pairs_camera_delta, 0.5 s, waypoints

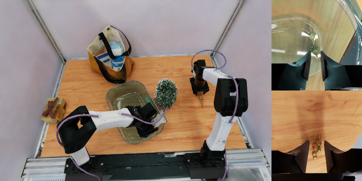R 412 15 1000, 28 31 91, 95 -21 -22, 39. L 56 236 857, 44 50 75, 28 72 -64, 25. Camera 872, -2 -55 -83

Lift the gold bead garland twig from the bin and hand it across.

R: grip=+1 | L: position x=+1 y=+3 z=+8 rotation rx=-0.4 ry=-0.3 rz=-0.9 grip=-1
